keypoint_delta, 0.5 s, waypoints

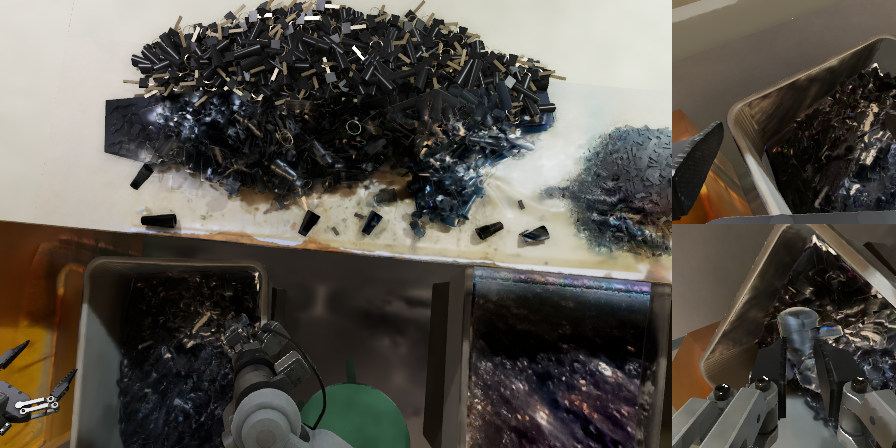R -180 997 -56, -32 87 38, 53 49 -69, 20. L -501 943 -103, 38 62 69, 88 0 -48, 96. Camera 947, 1 99 14, 100 -1 0

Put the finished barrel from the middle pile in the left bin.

R449582463501512470484491501 L500500500504500498496500502
